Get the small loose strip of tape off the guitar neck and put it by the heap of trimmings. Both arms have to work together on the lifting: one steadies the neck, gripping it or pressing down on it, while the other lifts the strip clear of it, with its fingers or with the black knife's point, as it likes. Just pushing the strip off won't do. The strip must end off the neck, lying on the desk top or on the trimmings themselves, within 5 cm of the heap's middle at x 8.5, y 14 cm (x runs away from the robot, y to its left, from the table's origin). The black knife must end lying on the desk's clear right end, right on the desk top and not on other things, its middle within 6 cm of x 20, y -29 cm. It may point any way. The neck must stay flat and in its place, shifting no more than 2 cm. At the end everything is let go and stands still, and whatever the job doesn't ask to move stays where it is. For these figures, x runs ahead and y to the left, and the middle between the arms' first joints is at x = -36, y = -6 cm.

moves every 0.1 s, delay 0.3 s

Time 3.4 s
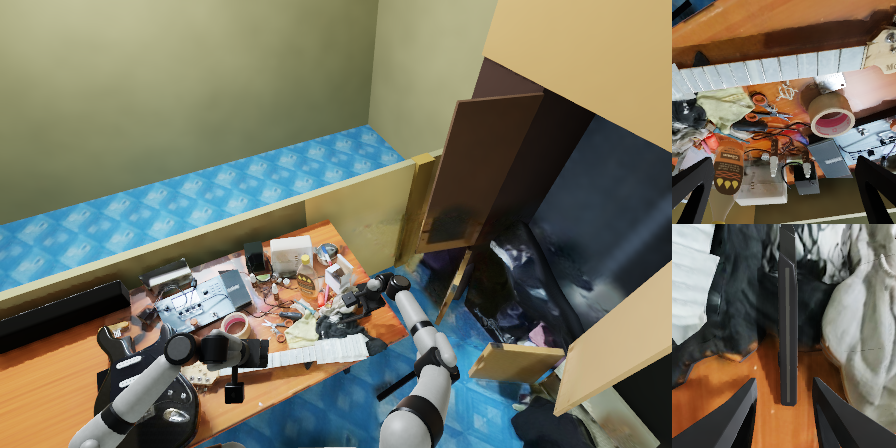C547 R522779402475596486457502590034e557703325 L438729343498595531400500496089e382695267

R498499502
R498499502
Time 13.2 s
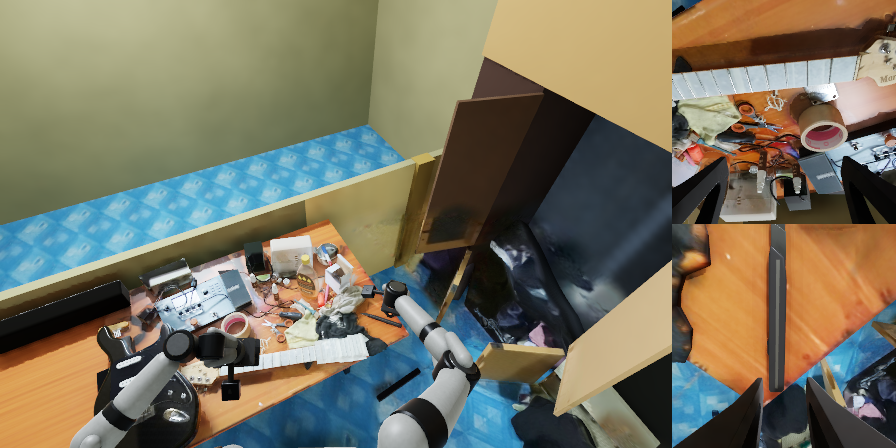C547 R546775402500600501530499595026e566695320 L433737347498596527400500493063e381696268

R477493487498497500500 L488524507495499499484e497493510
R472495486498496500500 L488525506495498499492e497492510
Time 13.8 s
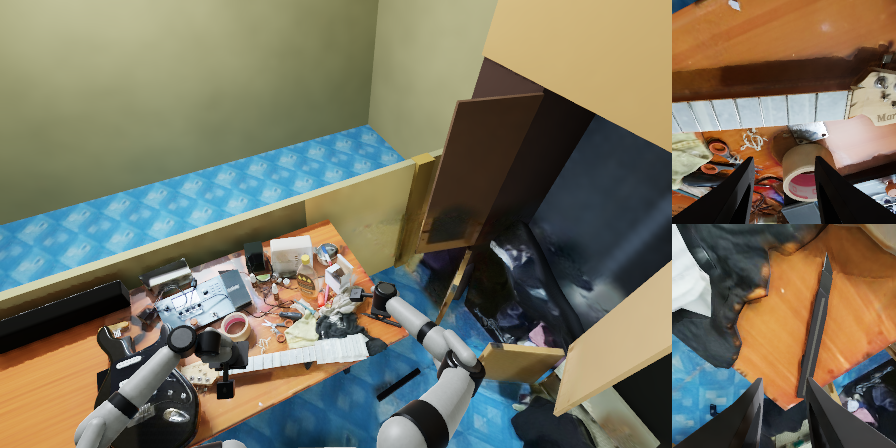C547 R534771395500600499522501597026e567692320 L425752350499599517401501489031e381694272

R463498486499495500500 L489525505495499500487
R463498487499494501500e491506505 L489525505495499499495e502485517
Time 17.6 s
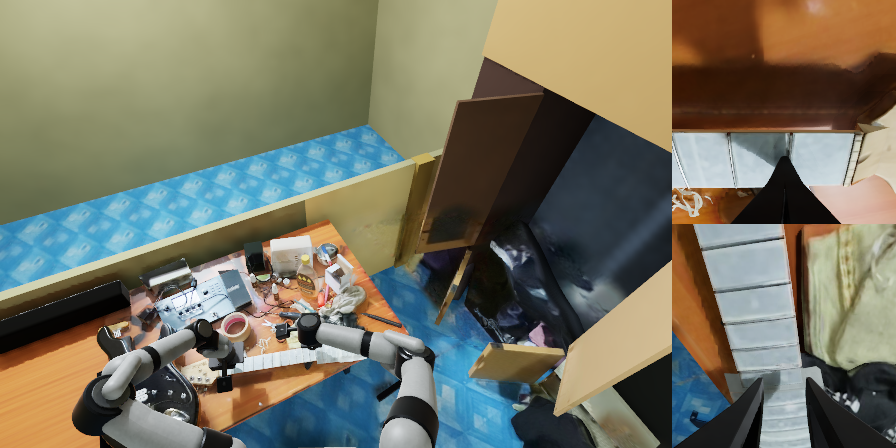C547 R479777371500600496493504600024e545701328 L415782356500600501402500482000e389675298

R502506500 Le506493507
R501504499
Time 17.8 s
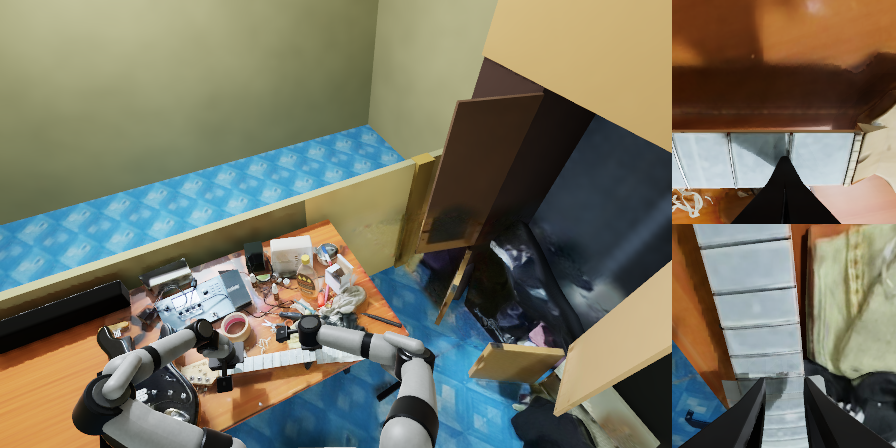C547 R479779371500600496492504600023e545702328 L415782356500600501402500482000e389675298

R502505500
R501506500
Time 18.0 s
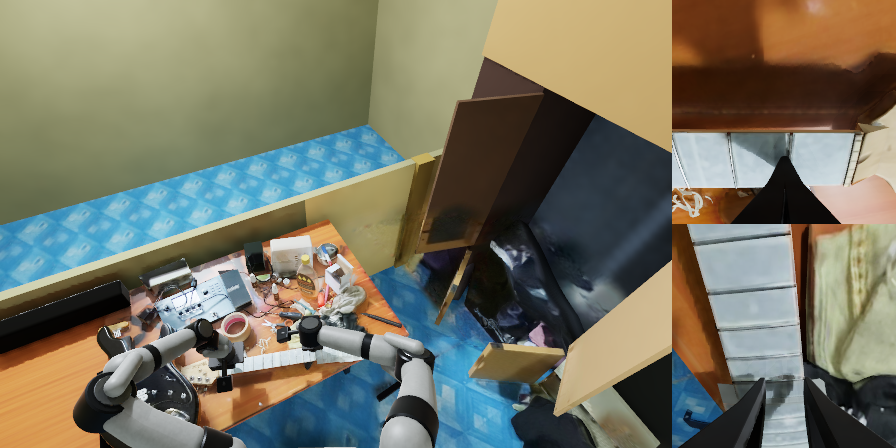C547 R479780371500600496491504599023e545703327 L415782356500600501402500482000e390674299

R501506500
R499503499
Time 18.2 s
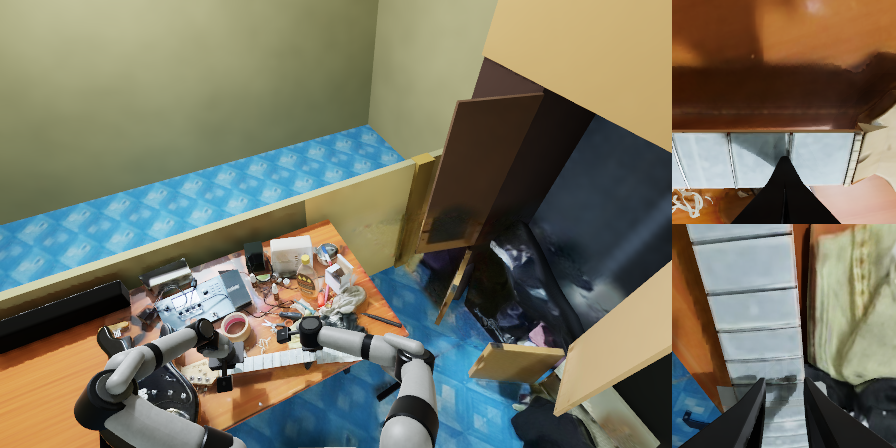C547 R480781371500600496491504599023e545703327 L415782356500600501402500482000e390673300

Le503497504
Le503497504
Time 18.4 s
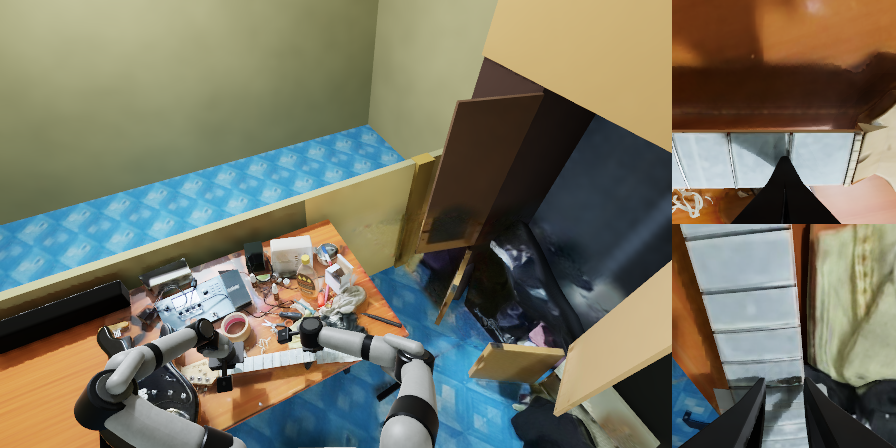C547 R480782371500600496491504600023e545704327 L415782356500600501402500482000e390673300

hold
hold
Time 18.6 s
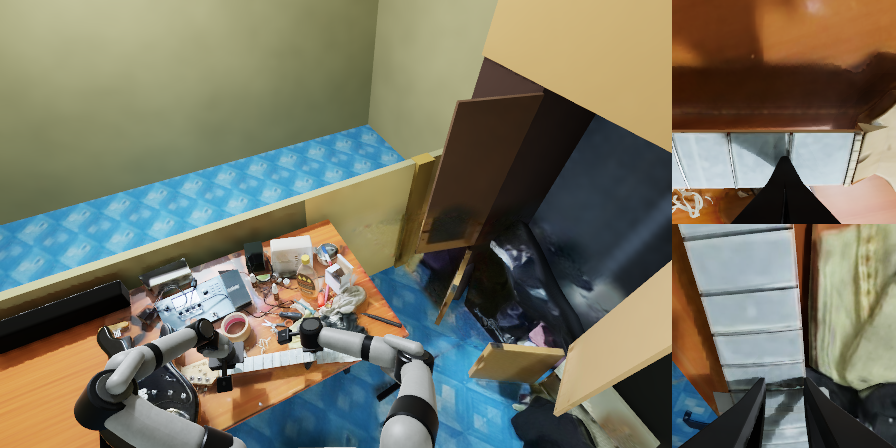C547 R480783371500600496491504599023e544704327 L415782356500600501402500482000e391673300

hold
hold
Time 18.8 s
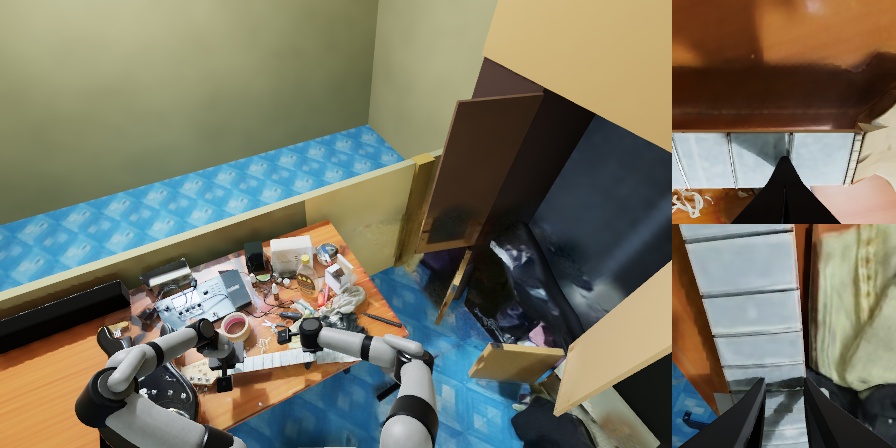C547 R480783371500600496491504599023e544704327 L415782356500600501402500482000e391672300

hold
hold
R500502500
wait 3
R500503501
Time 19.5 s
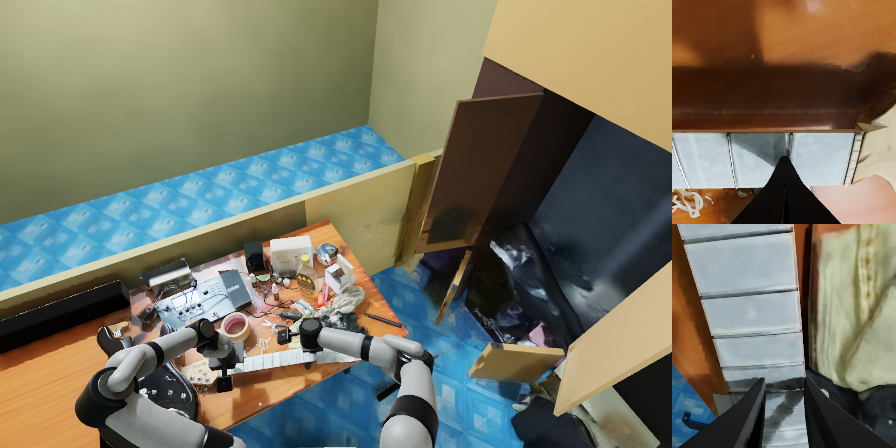C547 R480783371500600496491504600023e544704327 L415782356500600501402500482000e391672300

R500503500
R500502500500499500495
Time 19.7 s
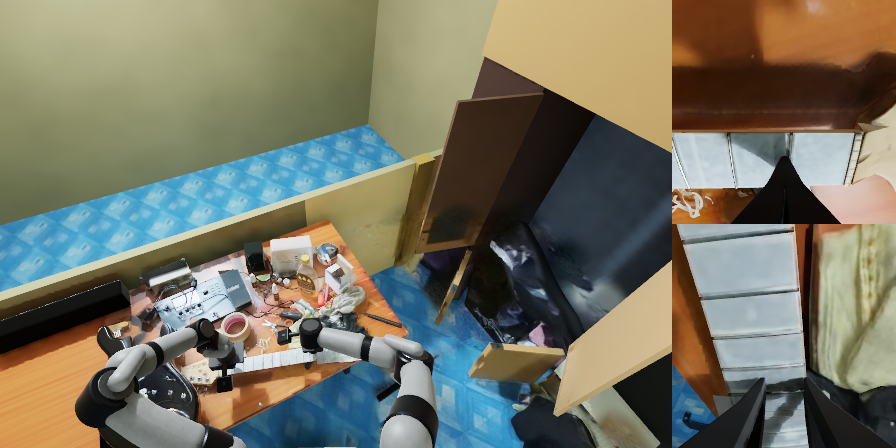C547 R480783371500600496491504600023e544704327 L415782356500600501402500482000e391672300

R501501500500499500495
R501501499499499500492
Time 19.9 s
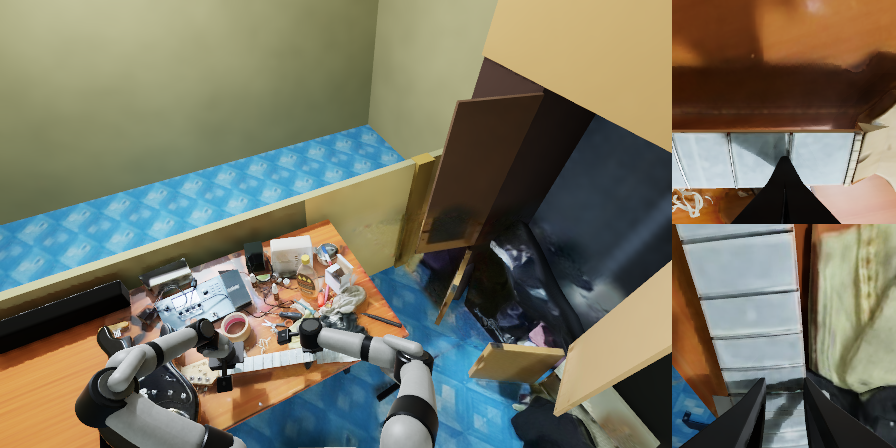C547 R480783371500600496491504600023e544704327 L415782356500600501402500482000e391672300

R501502498499500500492
R501502498499500500493
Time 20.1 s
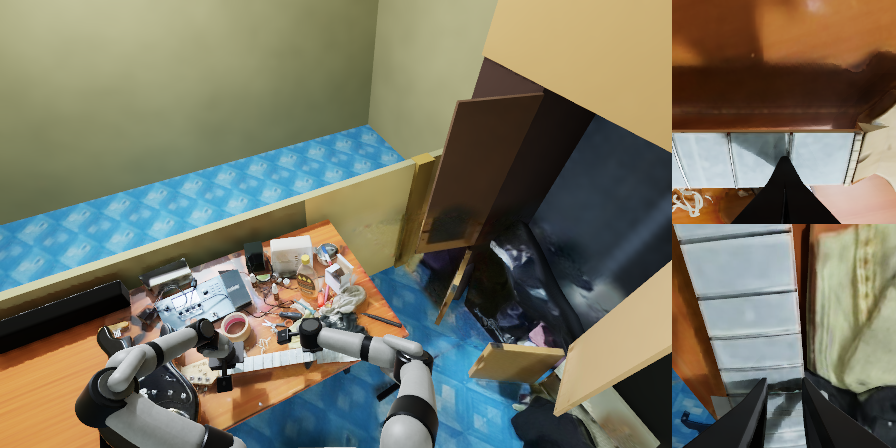C547 R479783371500600496491503599019e544704327 L415782356500600501402500482000e391672300

R502502498499500500494
R502502498499500500495
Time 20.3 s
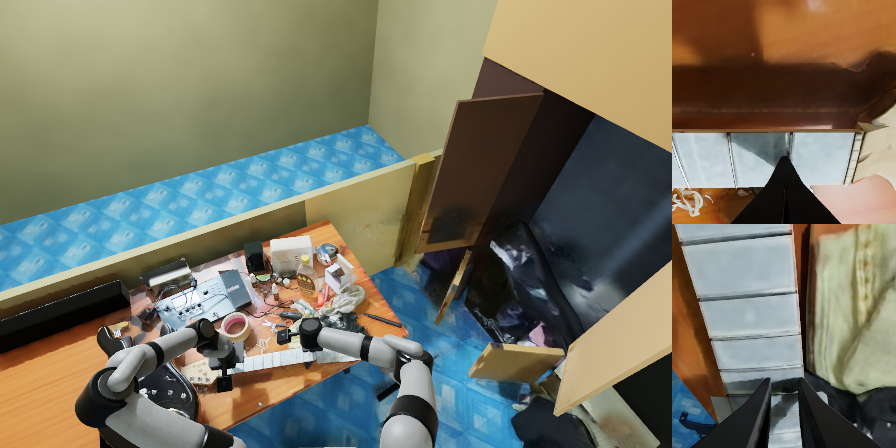C547 R479783371500600496490504599013e544704327 L415782356500600501402500482000e391672300

R501502498499500500495
R500501498499500500506
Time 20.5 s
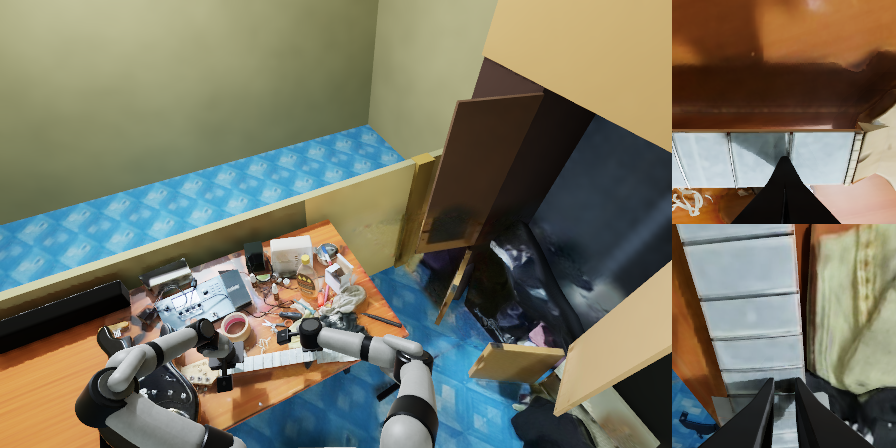C547 R479783371500600496490504599013e544704327 L415782356500600501402500482000e391672300

R501501498
R502501499
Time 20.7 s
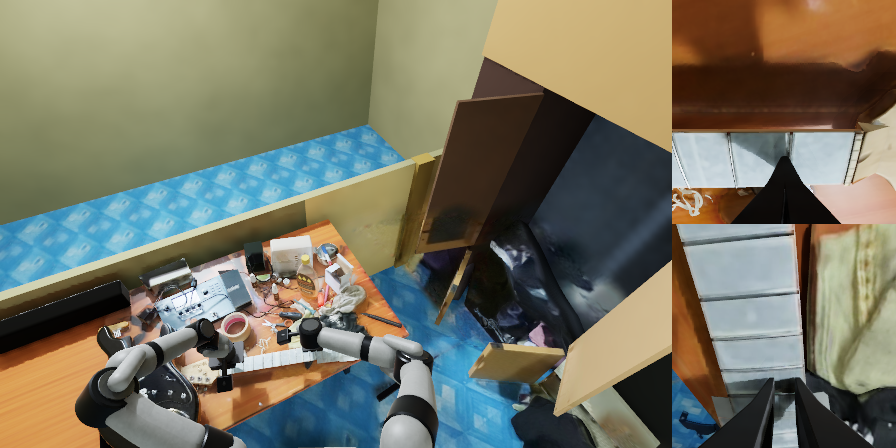C547 R479783371500600496490504599012e544704327 L415782356500600501402500482000e391672300

R502501499
R500500500
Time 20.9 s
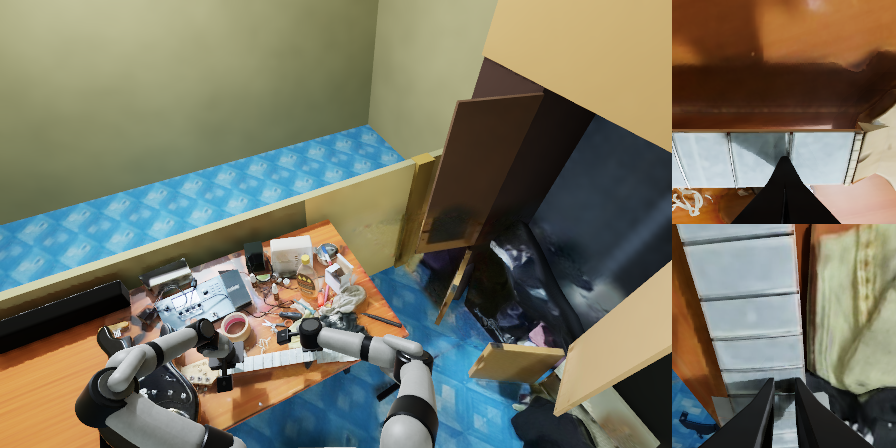C547 R479783371500600496490504599012e544704327 L415782356500600501402500482000e391672300

R500500500500500500500 L500502499
R501499499
hold
hold
L500502499
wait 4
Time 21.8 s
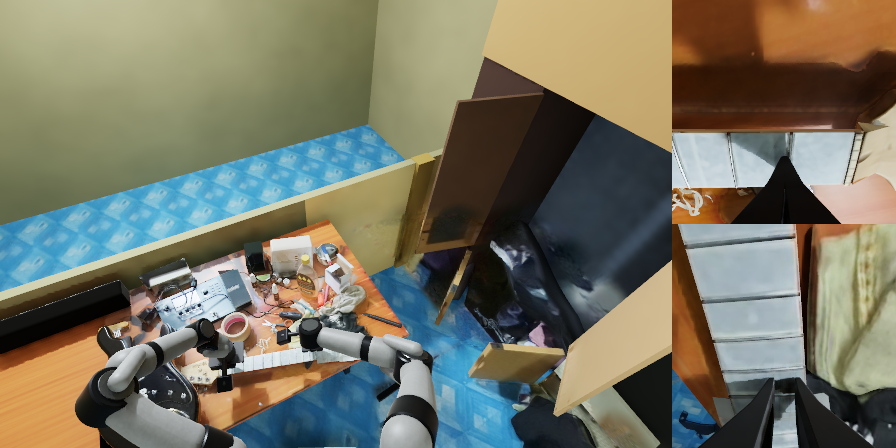C547 R479783371499600496490504599012e544704327 L415782356500600501402500482000e391672300

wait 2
R501494501
R501488501
R501484500
R501481500
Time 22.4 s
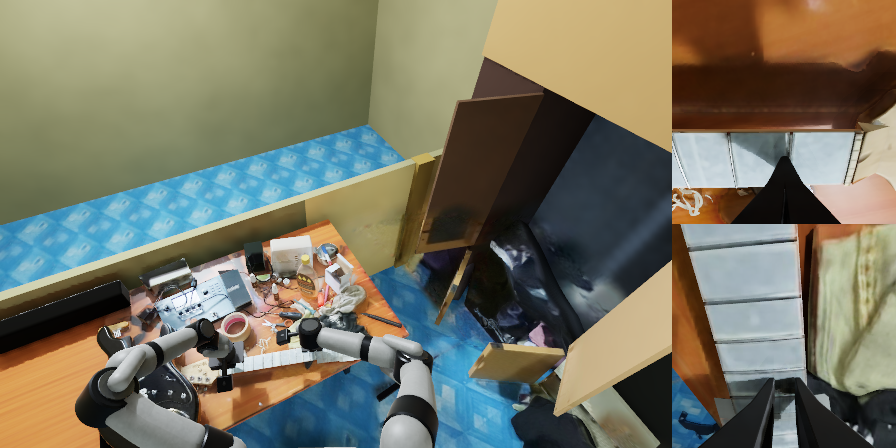C547 R479783371499600496489503599012e544704327 L415782356500600501402500482000e391672300

R501484499
R501486499
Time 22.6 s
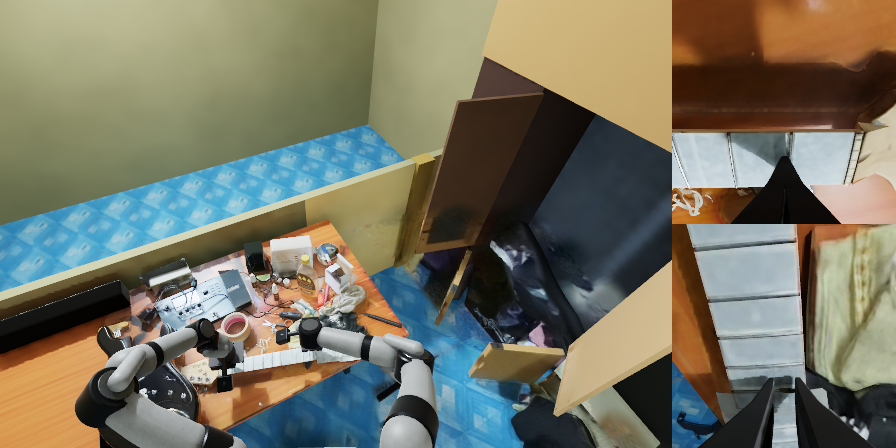C547 R479780371499600497489502599012e545702327 L415782356500600501402500482000e391672300

R501492499
R501496500
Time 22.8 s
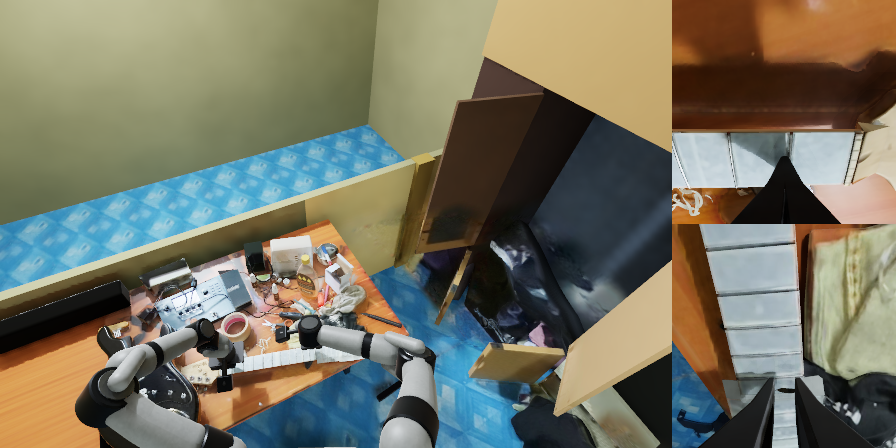C547 R479776371499600498489502599012e545700328 L415782356500600501402500482000e391672300

hold
R502499499
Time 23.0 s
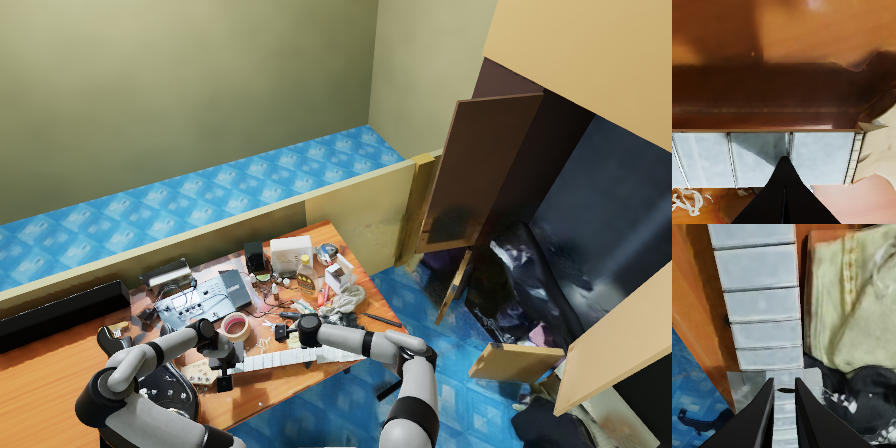C547 R479775371499600498489502599012e545699328 L415782356500600501402500482000e391672300

L500502499
hold
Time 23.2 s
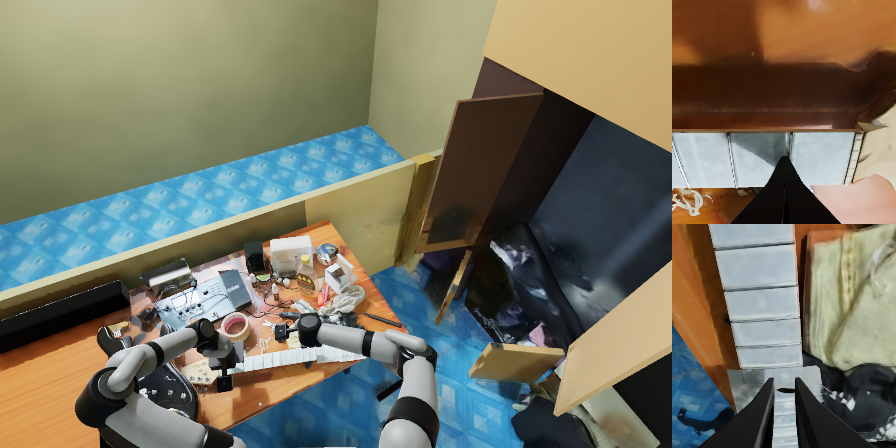C547 R479775371499600498489502599012e545699328 L415782356500600501402500482000e391672300

hold
hold
hold
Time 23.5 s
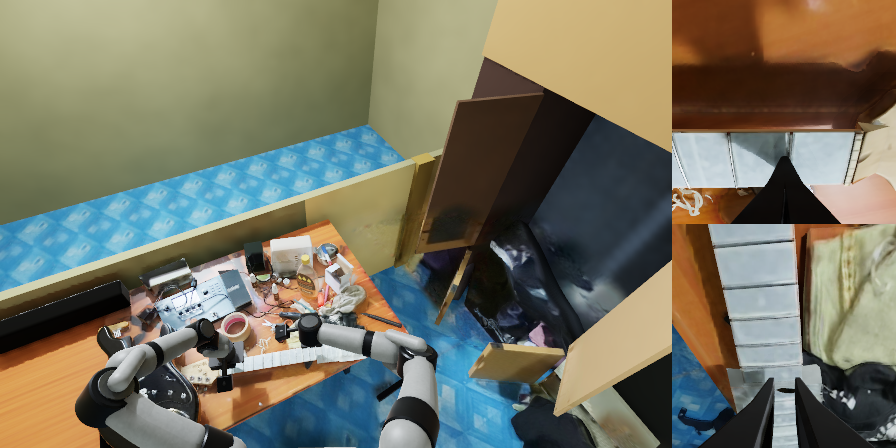C547 R479775371500600498489502599012e546699328 L415782356500600501402500482000e391672300

hold
hold
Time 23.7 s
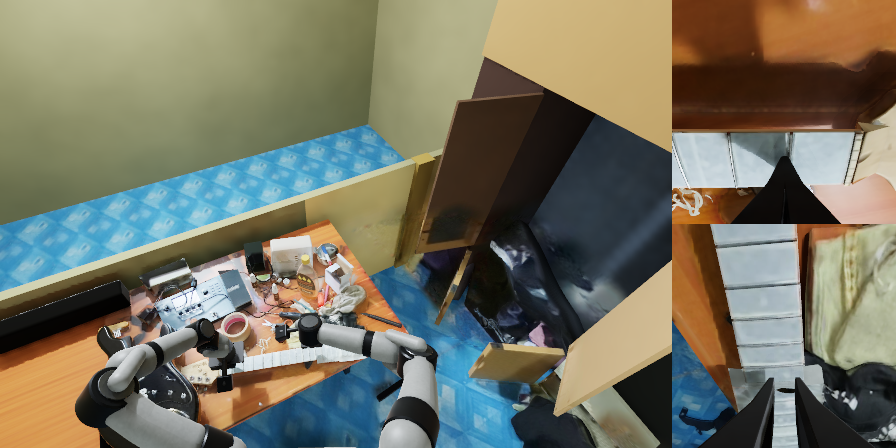C547 R479775371500600497489503599012e546699328 L415782356500600501402500482000e391672300

hold
R491501498 L500494499
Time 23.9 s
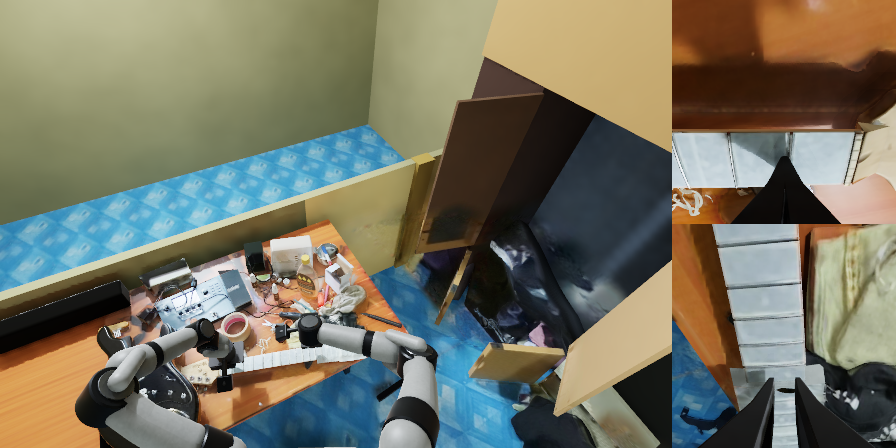C547 R479775370500600496489504599012e546699328 L415782356500600501402500482000e391672300

R482501496500499501500 L500486499
R469500493500497503500 L496476494
R462500491501497504500 L491469493
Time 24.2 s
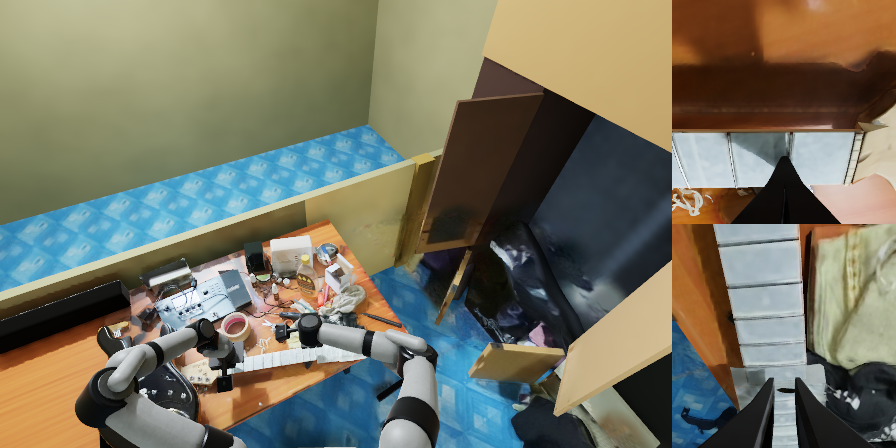C547 R479775370500600496490504599012e545699328 L415782356500600501402500482000e391672300

R472502493501498503500 L492477494
R474502494501498503500 L490478492
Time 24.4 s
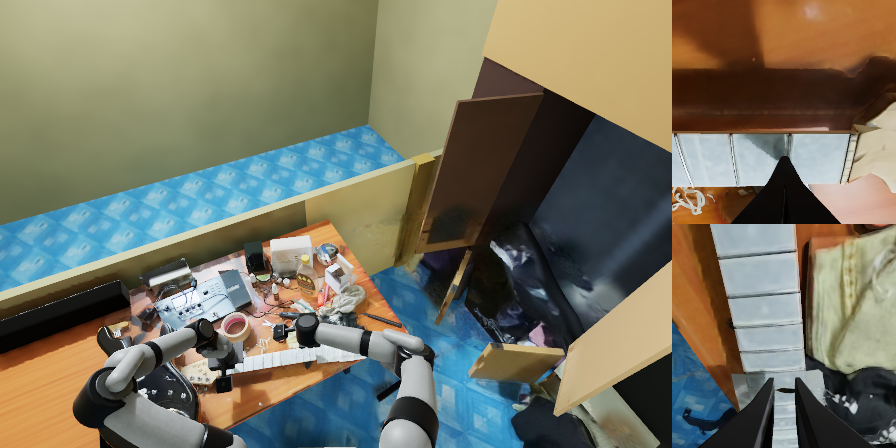C547 R474774370498600496488503599012e542700329 L415778354500600501402500482000e390669298

R472502495502499502500 L485477483
R473503495502499502500 L486477485
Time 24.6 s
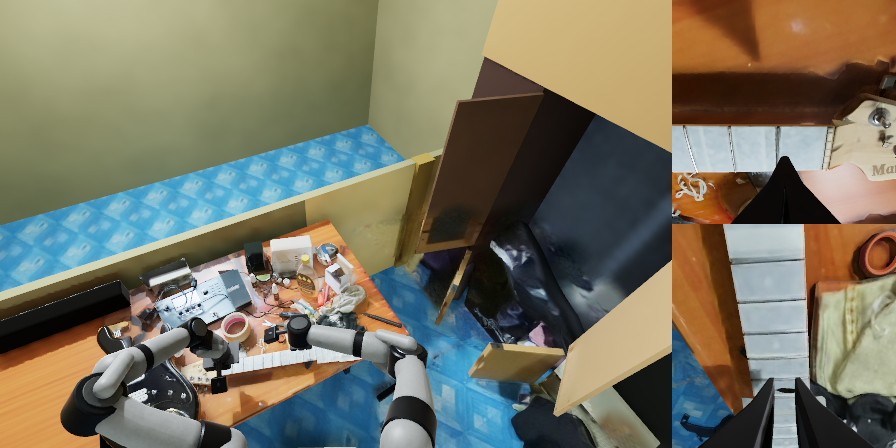C547 R467774367496600495487504599012e539701329 L413773352500600501402501481000e389666294

R467502496501497503500 L488473490
R467503500501497503500 L485472487e503475479
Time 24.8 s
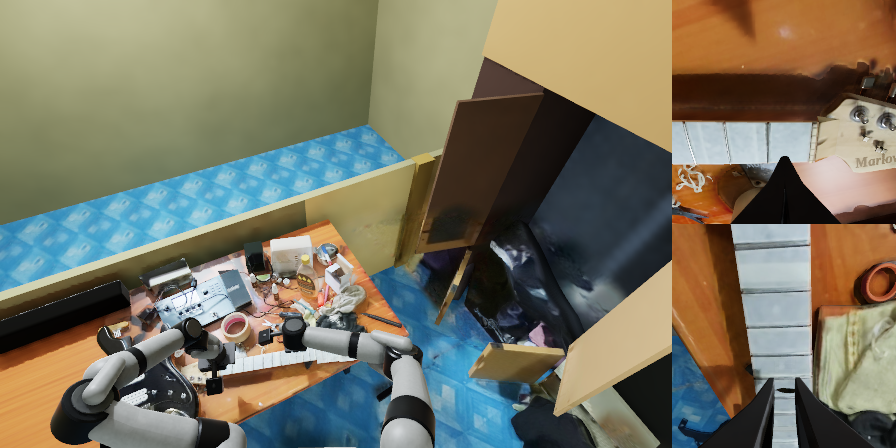C547 R464774366495600496487504599012e536702329 L410770347500600499402500481000e388664290

R473502501502498503500 L490478489e503481484
R472500511502497504500 L494479495
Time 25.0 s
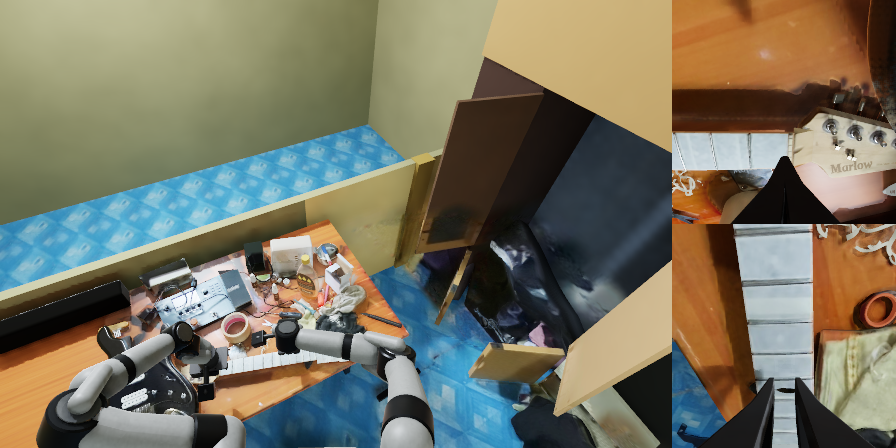C547 R458775365494600495486504599012e532704329 L407766344499600500402499481000e387659286

R472502523502497504500 L493480491
R481500518501498503500 L493488492
